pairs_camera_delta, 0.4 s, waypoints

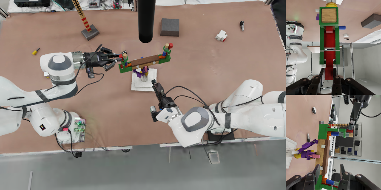R 60 -57 830, -41 -77 49, -16 -48 -87, 44. L -126 -199 838, 92 -16 37, -27 -92 27, 18. Camera 1164, 0 -29 -96

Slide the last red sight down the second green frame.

R: position x=+0 y=+0 z=+0 grip=+1 | L: position x=+1 y=-4 z=+0 rotation rx=-0.1 ry=+1.0 rz=+0.0 grip=-17
